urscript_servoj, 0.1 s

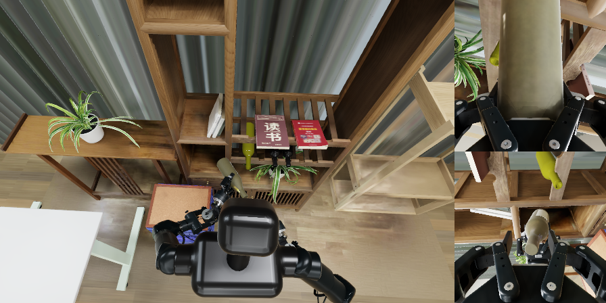R joints -21 -30 47 116 18 11 19, 305 -132 -267, 89 45 -7, -7 -1 -100, 56. L joints -29 6 -18 -75 -50 -27 -23, 457 13 -303, 87 -48 -1, 13 22 97, 75. Camera -111 30 897, 52 2 -85, 5 -100 0
servoj([-0.3703, -0.5287, 0.8274, 2.0328, 0.3061, 0.1857, 0.3299]) # right
rq_move(91) # right
servoj([-0.5054, 0.1065, -0.3204, -1.3169, -0.8680, -0.4660, -0.4041]) # left
rq_move(37) # left

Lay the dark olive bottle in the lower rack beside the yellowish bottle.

servoj([-0.3689, -0.5112, 0.8048, 2.0390, 0.2797, 0.1604, 0.3342]) # right
rq_move(92) # right
servoj([-0.5511, 0.0966, -0.2985, -1.3325, -0.8311, -0.3990, -0.4195]) # left
rq_move(152) # left
